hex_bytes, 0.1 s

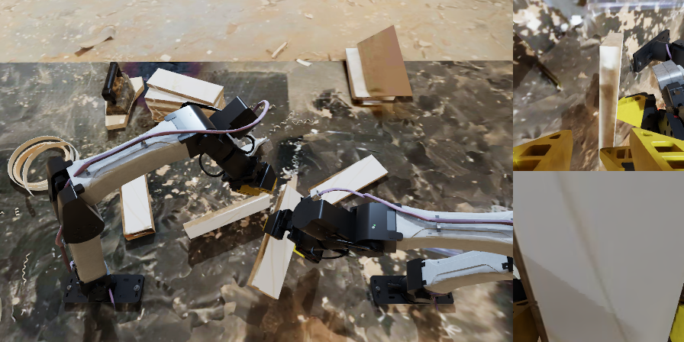R 51 691 239, -60 77 22, 72 64 -27, 79. L 7 631 333, 58 77 -24, 74 -63 -24, 39. Camera 859, -1 85 52, 100 1 0

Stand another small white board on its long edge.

8018027FD7FC7FB8054D38057FB8077FD8057F2933
